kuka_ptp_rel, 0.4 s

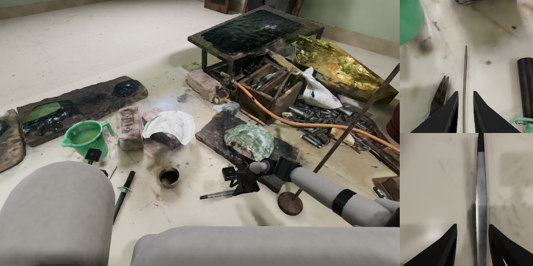R joints -9 32 -37 -87 -28 4 -63, 429 -66 46, -11 48 -87, 98 20 -1, 33. L joints 14 27 23 -89 1 29 -35, 481 445 58, 65 -6 -76, -12 -99 -2, 15. Torso joints 23. Base. Camera 62 61 741, 69 1 -72, 1 -100 0

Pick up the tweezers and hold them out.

R: GRIP(33.4)
L: PTP_REL {A1 0.30, A2 0.25, A3 0.25, A4 -0.83, A5 0.27, A6 0.64, A7 -0.39}
L: GRIP(16.1)
